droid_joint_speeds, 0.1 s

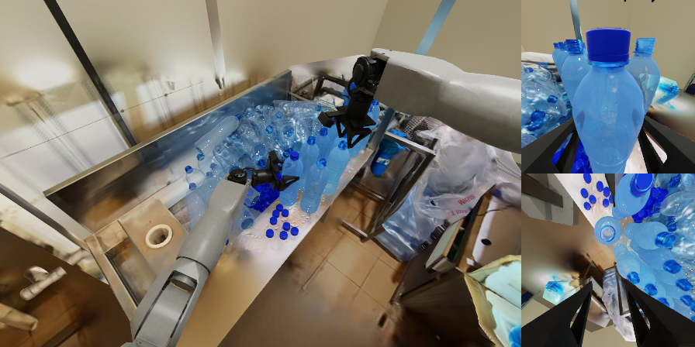R joints -90 -44 91 81 0 -26 88, 681 -213 355, 0 -1 -100, 98 21 0, 51. L joints 29 9 -25 -63 15 -1 57, 703 -66 185, 26 -96 -9, -96 -26 -1, 72. Torso joints -80. Base. Head 0 49. Camera 158 61 775, 67 -1 -74, -1 -100 0

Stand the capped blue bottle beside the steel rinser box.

[0.00, 0.00, 0.00, 0.00, 0.00, 0.00, 0.00, 0.43, -0.02, 0.05, 0.05, -0.29, 0.04, 0.23, -0.02, 0.65, 0.000, 0.000, 0.000, 0.00, 0.00, 0.00]
